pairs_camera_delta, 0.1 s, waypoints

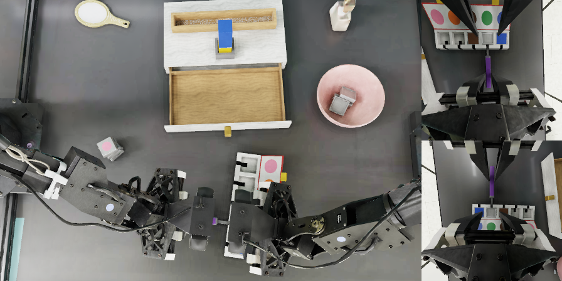R 63 157 731, -50 12 86, 13 -97 21, 44. L -44 148 759, 42 26 87, -12 97 -23, 14. Camera 804, -4 -24 -97

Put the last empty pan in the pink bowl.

R: position x=+1 y=+0 z=-1 rotation rx=+0.2 ry=+0.3 rz=+0.0 grip=+1 | L: position x=+2 y=+0 z=-8 rotation rx=-0.3 ry=+1.2 rz=+0.0 grip=-14
